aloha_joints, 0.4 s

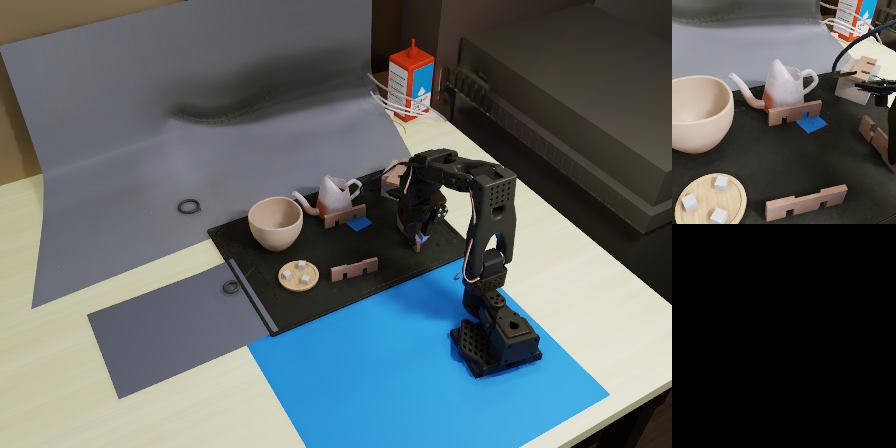R joints -7 7 19 63 -91, 197 14 26, 2 -1 -100, -6 100 -1, 6. Camera -517 393 758, 71 -23 -66, -31 -95 0
[-0.122, 0.125, 0.326, 1.096, -1.582, 0.05]

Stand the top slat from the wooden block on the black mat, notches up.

[-0.136, 0.122, 0.344, 1.088, -1.595, 0.02]
